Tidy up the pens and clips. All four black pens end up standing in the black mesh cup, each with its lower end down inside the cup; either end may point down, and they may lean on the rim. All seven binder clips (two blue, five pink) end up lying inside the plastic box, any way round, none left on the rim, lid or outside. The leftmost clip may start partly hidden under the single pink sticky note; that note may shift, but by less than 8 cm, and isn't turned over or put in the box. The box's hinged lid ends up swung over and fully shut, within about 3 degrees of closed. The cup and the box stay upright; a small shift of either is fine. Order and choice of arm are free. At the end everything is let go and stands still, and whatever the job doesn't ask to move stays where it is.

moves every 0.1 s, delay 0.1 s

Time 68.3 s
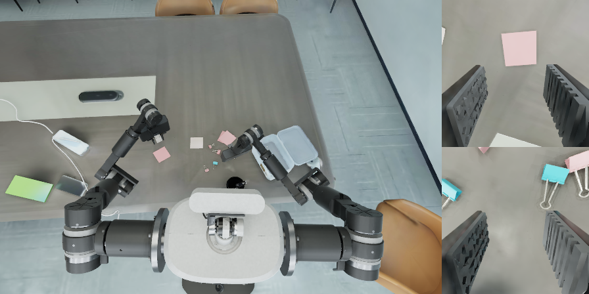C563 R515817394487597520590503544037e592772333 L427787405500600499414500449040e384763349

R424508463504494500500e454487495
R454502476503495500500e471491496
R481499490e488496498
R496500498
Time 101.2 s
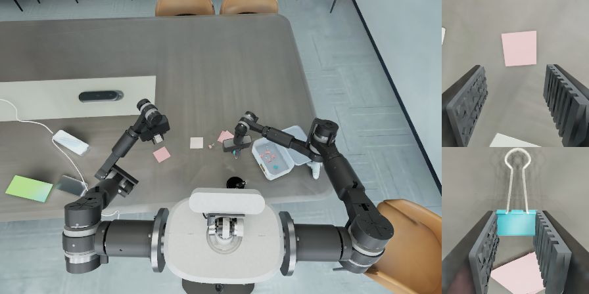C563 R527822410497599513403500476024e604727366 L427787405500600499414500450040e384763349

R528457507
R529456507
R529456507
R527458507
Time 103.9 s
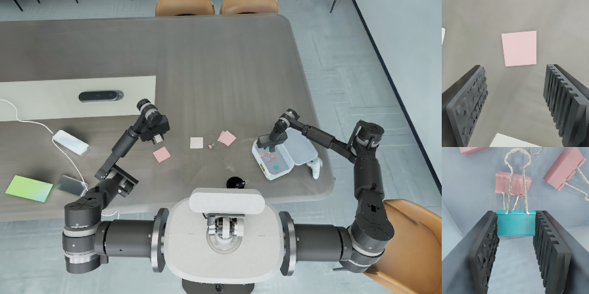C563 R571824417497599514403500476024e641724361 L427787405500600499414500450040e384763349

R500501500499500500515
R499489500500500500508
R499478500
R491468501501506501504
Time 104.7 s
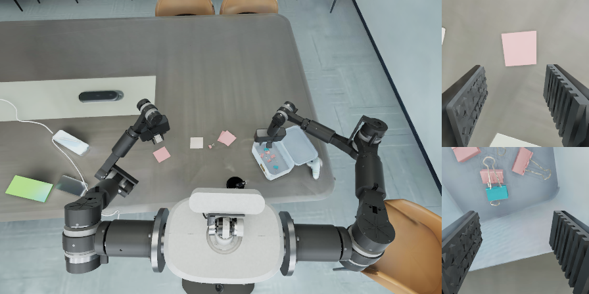C563 R564808416497599513400497494048e639718363 L427787405500600499414500450040e384763349

R495493501
hold
hold
hold
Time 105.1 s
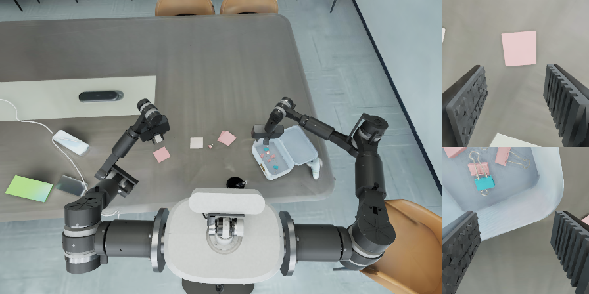C563 R561803417495599515400496497049e638715364 L427787405500600499414500450040e384763349

R499501501e498500501
R497501502500502500500e496501501
R494500503500505501500e495503501
R491500504501507502500e493505501
R488501505501510502500e491506501
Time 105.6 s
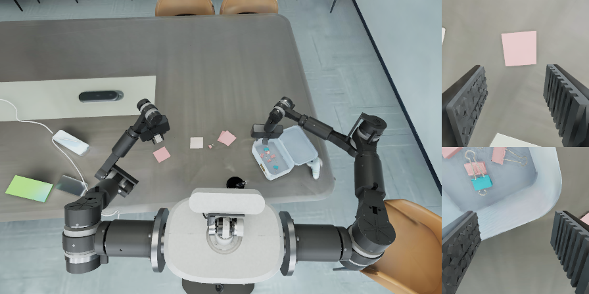C563 R560803418495599515400495502049e636716365 L427787405500600499414500450040e384763349

R485502506501512503500e488507502
R481502507501513504500e487509501
R480502507501515504500e485510501
R478502507501517505500e484510501
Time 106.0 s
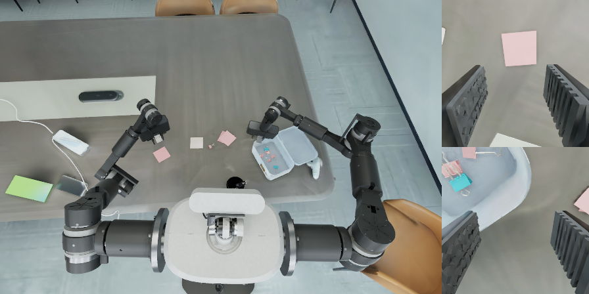C563 R554804421494598518403490522049e631719365 L427787405500600499414500450040e384763349

R476503507501518506500e483511501
R474503507501519506500e481512500
R473504506500520507500e479513500
R472504506499522508500e478513499
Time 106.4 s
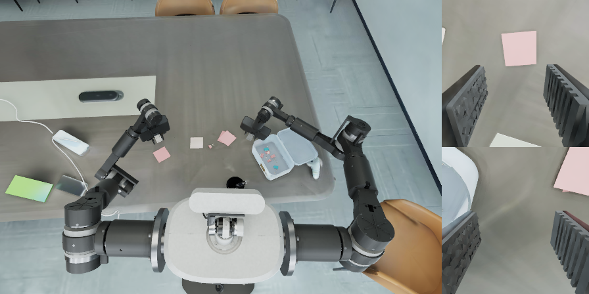C563 R544805425492597522415482549049e624724366 L427787405500600499414500450040e384763349

R472504505499523507500e477514498
R471504504499523508500e476514498
R470505502499524509500e477514497
R472506502498525508500e476514496
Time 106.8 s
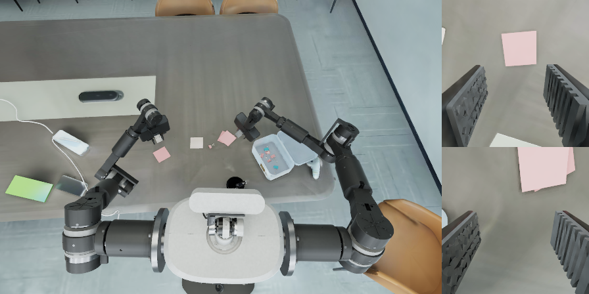C563 R533807428489596525442473577049e614729365 L427787405500600499414500450040e384763349

R471506500497525509500e474513495
R471507499497525509500e475513495
R473507498497524508500e475512494
R472507496496524509500e475512493
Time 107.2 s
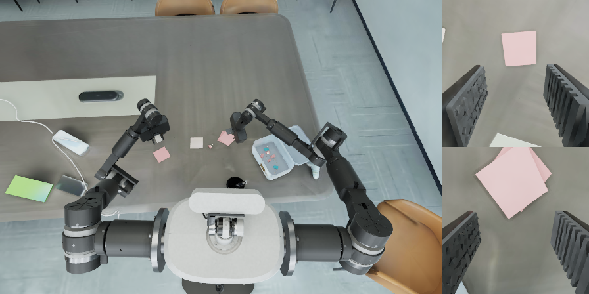C563 R522809430487595527480471594049e604735363 L427787405500600499414500450040e384763349

R473508495496525509500e476512492
R475509494495524508500e476511492
R476509492495523508500e477510492
R477508492495523508500e478509492
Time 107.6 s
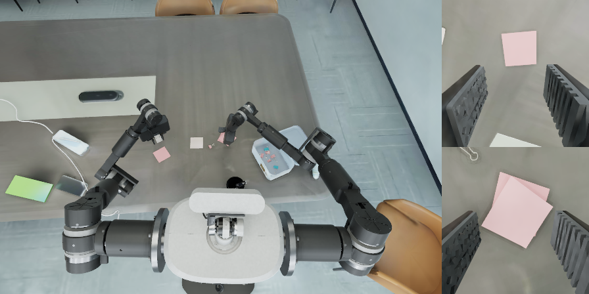C563 R512813429485595527521476595049e594739361 L427787405500600499414500450040e384763349

R478508491495521507500e478508491
R479508490495520506500e479507491
R481508490495519506500e480506492
R482508490495517505500e483506492
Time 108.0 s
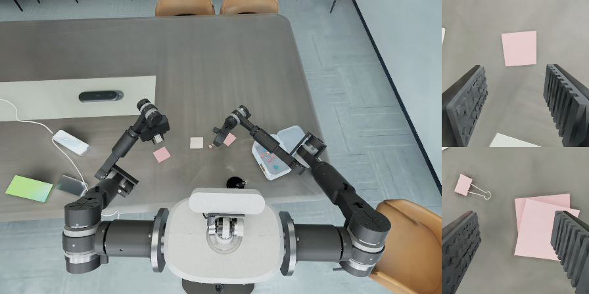C563 R504816426484595526553486583049e586743357 L427787405500600499414500450040e384763349

R484508490496516504500e484505492
R485506491496514504500e486504493
R488505492496512504500e489504494
R490504493497511503500e491503495
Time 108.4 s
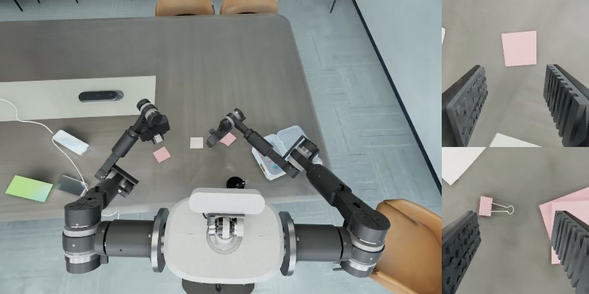C563 R498819423484596524572495569049e579744355 L427787405500600499414500450040e384763349

R492504494498508502500e493502496
R494503495498505502500e495502497
R497502497499503501500e497501498
Re499500499
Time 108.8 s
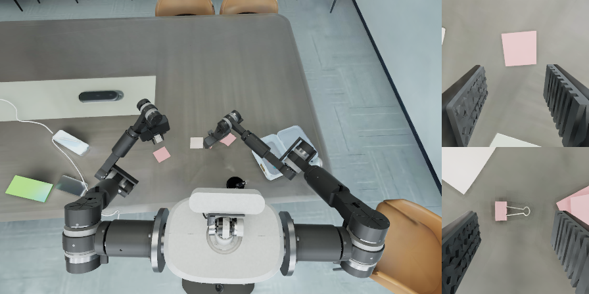C563 R495820421484596522580500560049e577745353 L427787405500600499414500450040e384763349

hold
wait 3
R499505501
R497509502
R497510501
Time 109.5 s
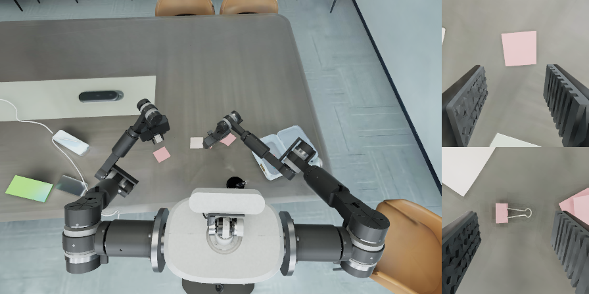C563 R495822421484596523580500560049e576745353 L427787405500600499414500450040e384763349

R497510501
R497510501
R497510501
R497510501
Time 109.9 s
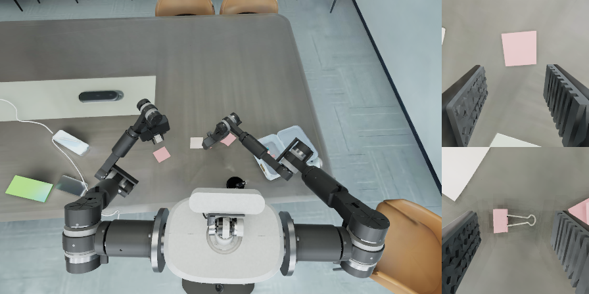C563 R494826422484596523580500560049e573745352 L427787405500600499414500450040e384763349

R498511501
R498509501
R498507501
R498504501
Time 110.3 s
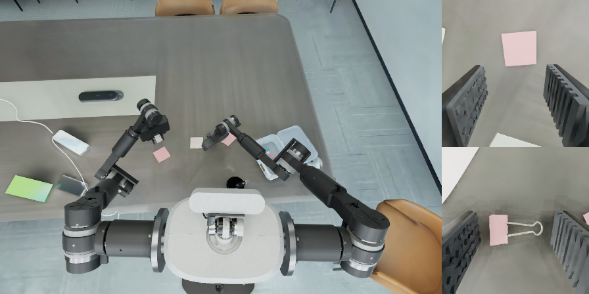C563 R493831422484596522580500560049e570744351 L427787405500600499414500450040e384763349

R499502499
R500501500500500500460
R500500500500500500460
R500500500500500500466
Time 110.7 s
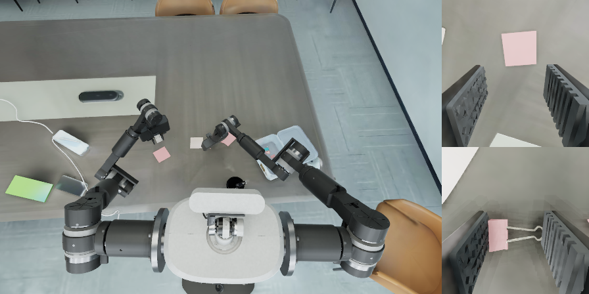C563 R493832423483596523580500559035e569743351 L427787405500600499414500450040e384763349

R500500500500500500466
R505489497500498499466
R510478495500496498490
R524474496499490496490
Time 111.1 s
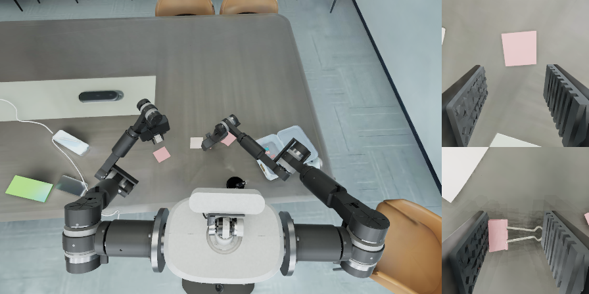C563 R493828421484596522579499562035e572744352 L427787405500600499414500450040e384763349

R536472496499485494490
R544470498499485494490
R546468498499484494490
R548467498499484494490
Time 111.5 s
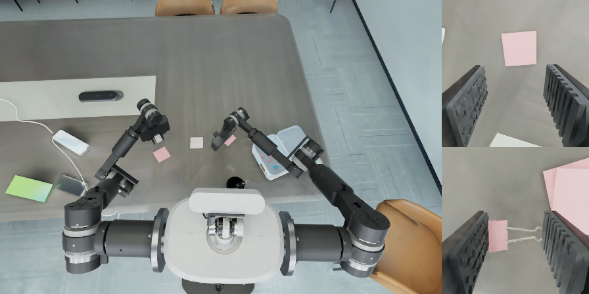C563 R507816417488598515563496578035e587745356 L427787405500600499414500450040e384763349

R548467497498484494490
R547467497498484495490
R546466498498484495490
R547467497498484495490
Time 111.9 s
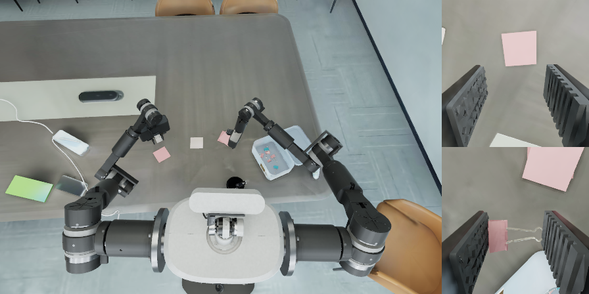C563 R527802413493599508540496591035e603741361 L427787405500600499414500450040e384763349

R547466497498484495490
R545468497497484496490
R541470498497484496490
R524484500499491498490
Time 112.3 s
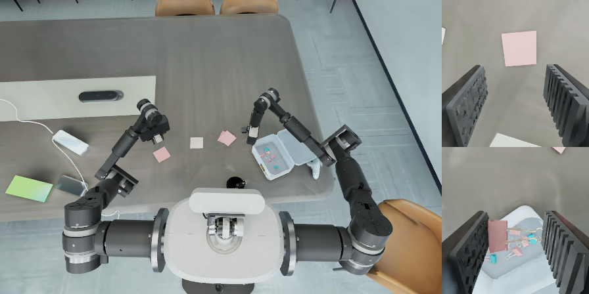C563 R545788410498600502514499599035e617734364 L427787405500600499414500450040e384763349

R507496502
hold
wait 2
R514526501e511513493
R548584499499499500490e537542473
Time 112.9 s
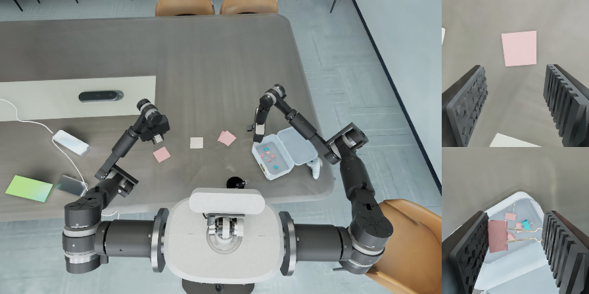C563 R550786411498600502509498600035e622733363 L427787405500600499414500450040e384763349

R580626487498498499490e556560454
R556582484497500498490e537537468
R538550482497500497490e522520478
R518525493e512510488
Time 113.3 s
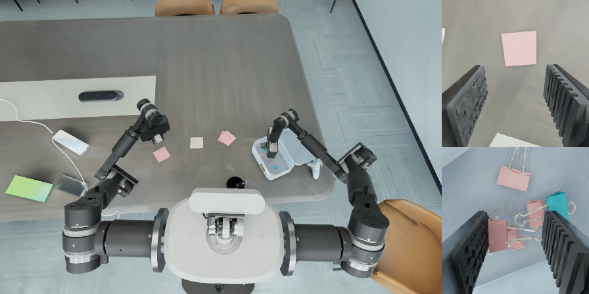C563 R572822408500600501506499600035e637748351 L427787405500600499414500450040e384763349

R509510494
hold
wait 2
R500499501500500501515
R500499500500500501515
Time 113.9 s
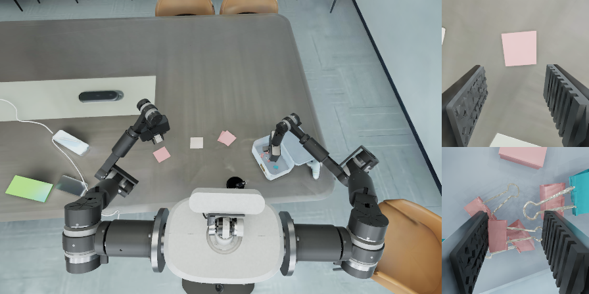C563 R576828405501600499506501600037e639750348 L427787405500600499414500450040e384763349

R501490500500500500510
R501480501
R506472503501504503500
R511469505501509506500
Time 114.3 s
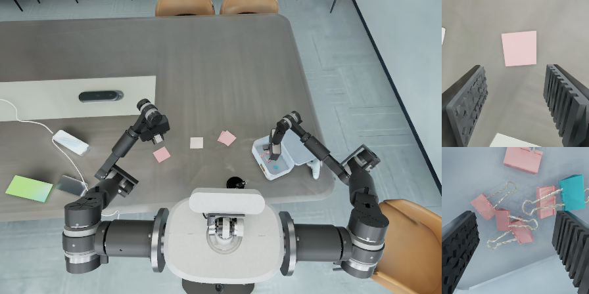C563 R575822405499600500507501600051e641749349 L427787405500600499414500450040e384763349

R518469506500512508506
R520470506500513509506
R521471507499513509506
R521471506499513509505
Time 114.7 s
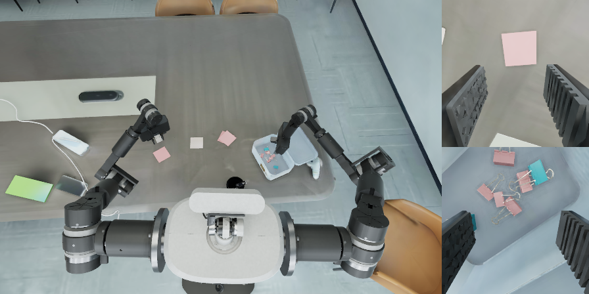C563 R581808408487599501524502597057e650745346 L427787405500600499414500450040e384763349

R513483504500508505500
R506496502
R501500500
hold
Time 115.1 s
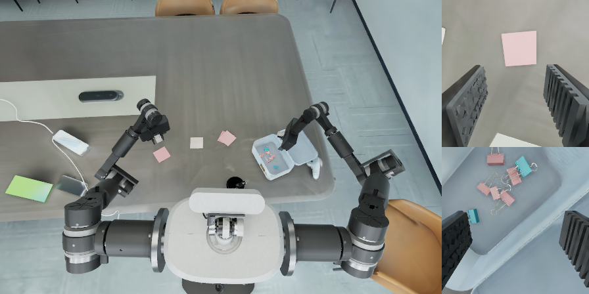C563 R586802409481598502533504594060e656744344 L427787405500600499414500450040e384763349

R505501502498503502500e501501499
R517501510493511506500e502504496
R534502518488520511500e504507493
R548503521485528516500e508510489
R559503521483532520500e510511486
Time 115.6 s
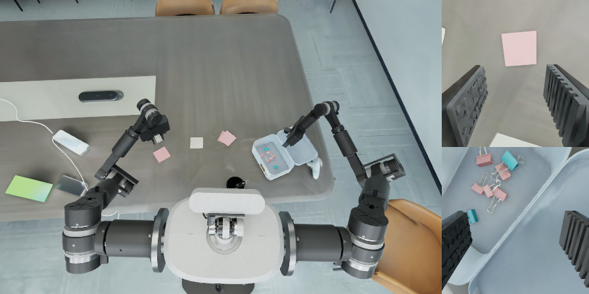C563 R595802414468595495550521584060e657746342 L427787405500600499414500450040e384763349

R564501518483534524500e511511486
R564500513485533525500e511510486
R559500508488528523500e510508487
R547499505492522518500e509505490
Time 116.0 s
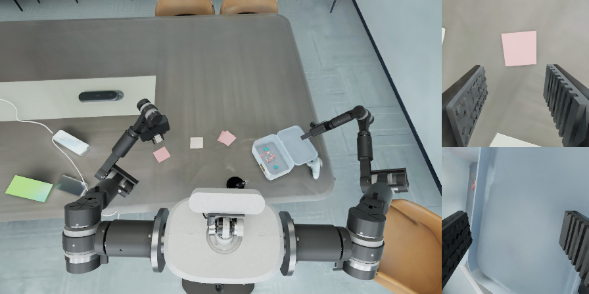C563 R620801421434576498567559546060e660750337 L427787405500600499414500450040e384763349

R530499503496514511500e506503493
R512499501499505504500e503502497
R503500500
hold
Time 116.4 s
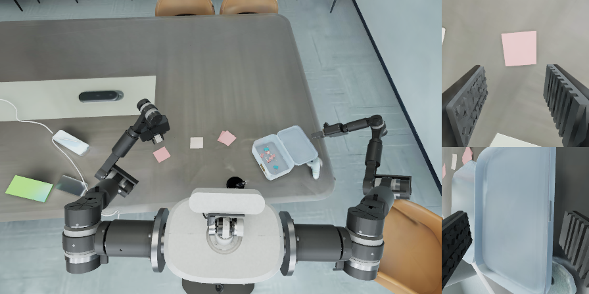C563 R631801422425566506564570531060e663751334 L427787405500600499414500450040e384763349

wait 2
R497504498500500500509
R494510497500500500509
R493512496
R493512496
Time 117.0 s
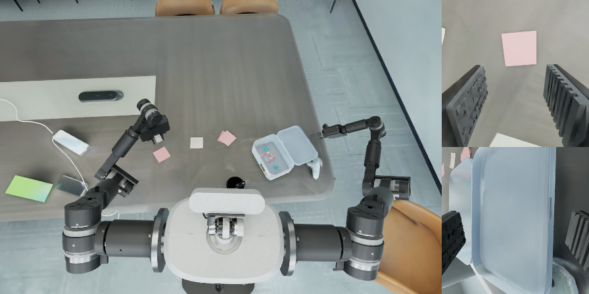C563 R629803421425566506564570531069e662752333 L427787405500600499414500450040e384763349

R493512496
R492512496
R492512496
R492512496
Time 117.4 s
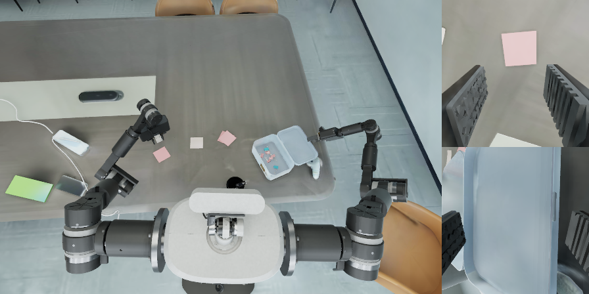C563 R626808419425566506564570531069e661755332 L427787405500600499414500450040e384763349

R495508497
R494507497
R492509496
R491510495
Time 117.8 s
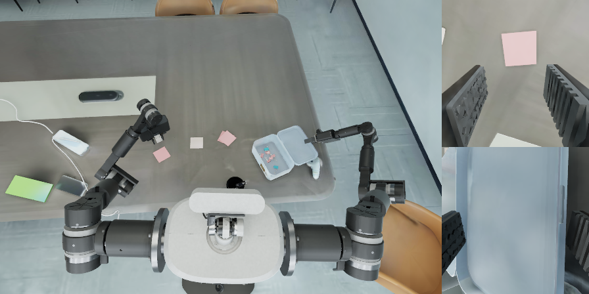C563 R624812418425566506564570531069e660758330 L427787405500600499414500450040e384763349

R493508496
R495506497
R496505497
R498500499
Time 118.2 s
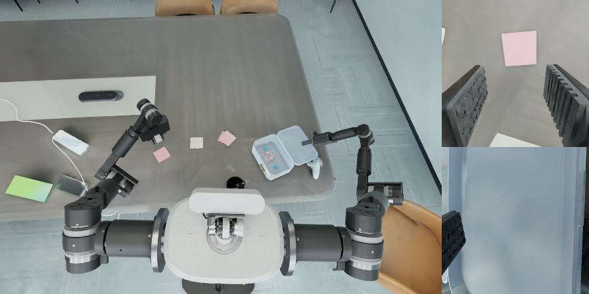C563 R621815417425566506564570531069e659760329 L427787405500600499414500450040e384763349

R500495500
R502492501498498497493
R503491501497495494493
R503485503499495493494
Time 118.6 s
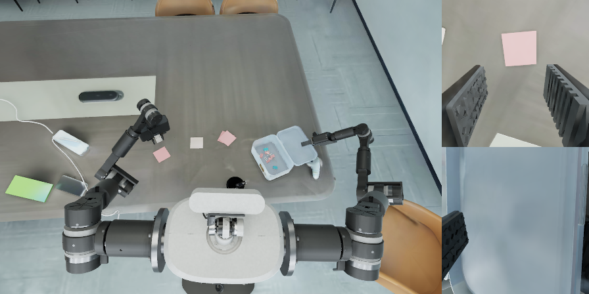C563 R621814416427568503565569531065e659759329 L427787405500600499414500450040e384763349

R502481503500497492495
R501478501501497490493
R501476500502497489494
R499476500502497489493
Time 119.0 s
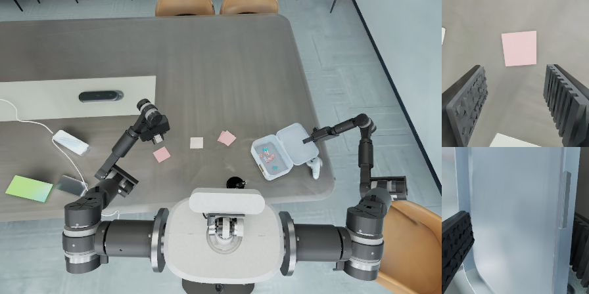C563 R621806416436577499572560534057e661754332 L427787405500600499414500450040e384763349

R497476499502497489494
R494476498502497489500
R493477496501497489500
R490478496501497489495
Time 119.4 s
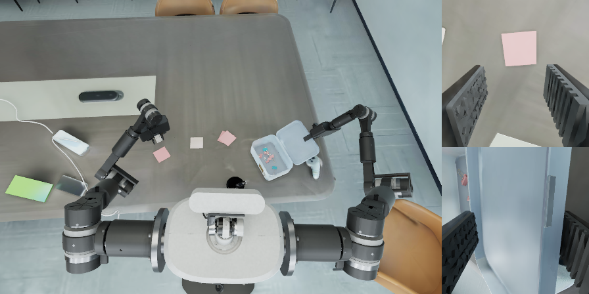C563 R619797415450587497580547537052e664750334 L427787405500600499414500450040e384763349

R488479496502497489495
R486480494502498490500
R485481493501498490500
R483482493501498489500
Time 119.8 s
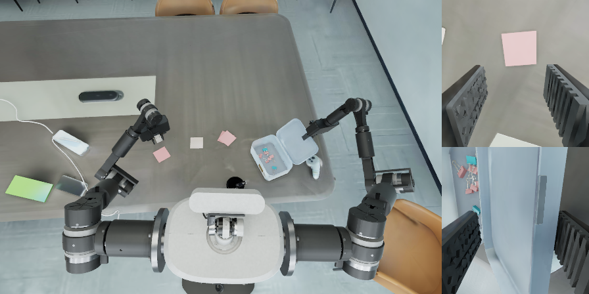C563 R615788412466594497586533540048e663747337 L427787405500600499414500450040e384763349

R481483493501498489500
R484488494502498491495
R486492496502499494495
R488493495501499495500
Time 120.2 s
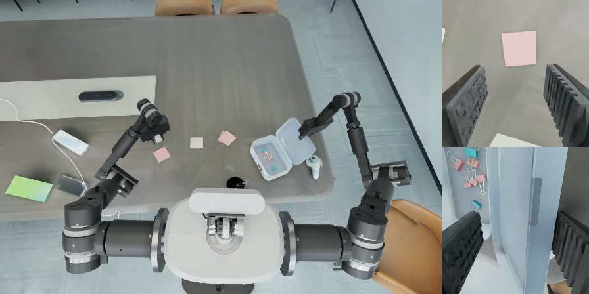C563 R609783409480598498589519541045e660744341 L427787405500600499414500450040e384763349

R488493495501499494500
R488494495501499495500
R487495495501499495500
R488496495501499494500
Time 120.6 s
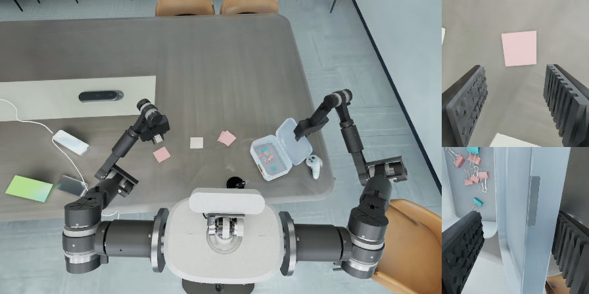C563 R604780407489599498590511542044e657743344 L427787405500600499414500450040e384763349

R487496495501499495500
R487496495501500495500
R487496494501500494500
R490497496501499496500
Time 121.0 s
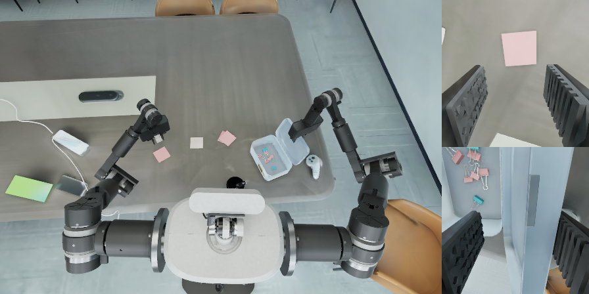C563 R599779405498600499591503542044e652743347 L427787405500600499414500450040e384763349

R489499496501499497500
R488500495500500497500
R486499494500499497500
R486499494500500496500
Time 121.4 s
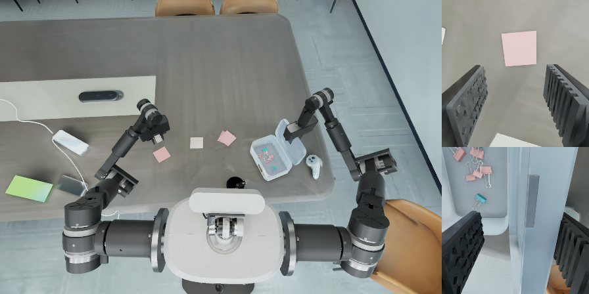C563 R595779403503600500591497542044e648743350 L427787405500600499414500450040e384763349

R486500494500500496500
R489500495
R490501495500499497500
R489502495500500494500
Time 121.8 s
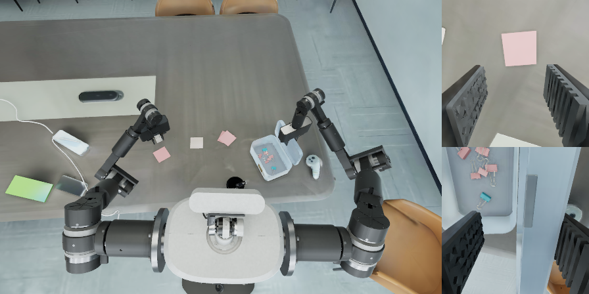C563 R590779401508600500590493542044e643743352 L427787405500600499414500450040e384763349

R486503494500500494500
R487503494500499495500
R488505495501499496506
R488506495502500497506
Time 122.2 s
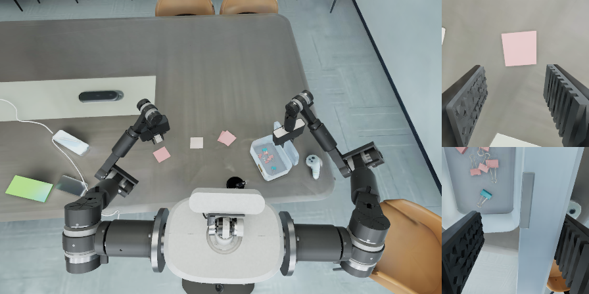C563 R585780398517599500589485542046e638743354 L427787405500600499414500450040e384763349

R488507494502500497500
R488507494501500496500
R489507495501499497500
R490508496502499497505
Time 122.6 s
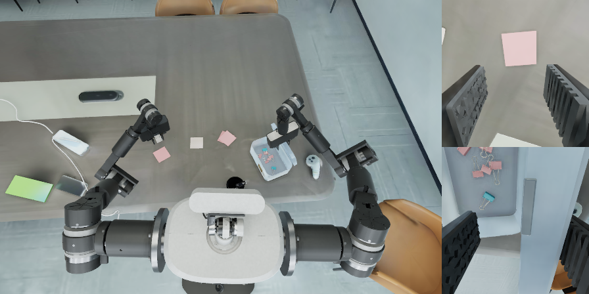C563 R581782397522597503589479541049e633744355 L427787405500600499414500450040e384763349

R491509495501500496505
R489509494501500497500
R489509495502500497500
R490509495502499497500
